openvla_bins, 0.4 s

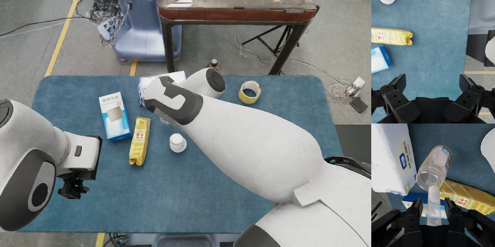R -94 -58 804, -53 17 83, 12 99 -12, 36. L -266 133 564, -1 43 90, 0 90 -43, 85. Camera 873, -1 -40 -92

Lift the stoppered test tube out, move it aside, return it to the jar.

128 127 127 126 128 128 0 128 128 128 128 128 128 255
